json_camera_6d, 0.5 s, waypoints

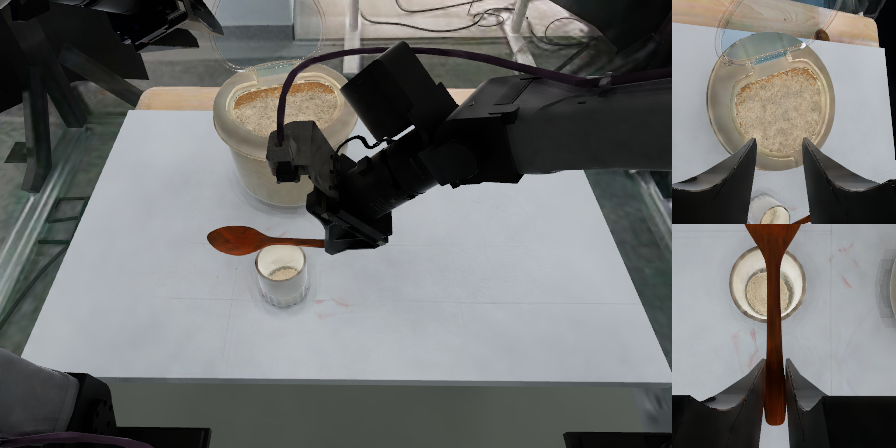R -6 20 566, -69 40 60, 4 -81 58, 14. L -154 -220 535, 39 -26 88, 87 -22 -45, 34. Camera 563, 1 -62 -79
{"right": {"position": [-0.006, 0.020, 0.566], "rotation": [-0.725, -0.420, -0.546, 0.035, -0.814, 0.580], "gripper": 0.014}, "left": {"position": [-0.154, -0.220, 0.535], "rotation": [-0.309, -0.941, -0.135, 0.865, -0.219, -0.451], "gripper": 0.034}}

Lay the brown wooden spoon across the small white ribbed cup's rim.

{"right": {"position": [-0.008, 0.022, 0.568], "rotation": [-0.725, -0.424, -0.543, 0.030, -0.807, 0.590], "gripper": 0.000}, "left": {"position": [-0.154, -0.220, 0.535], "rotation": [-0.311, -0.941, -0.133, 0.864, -0.222, -0.452], "gripper": 0.035}}
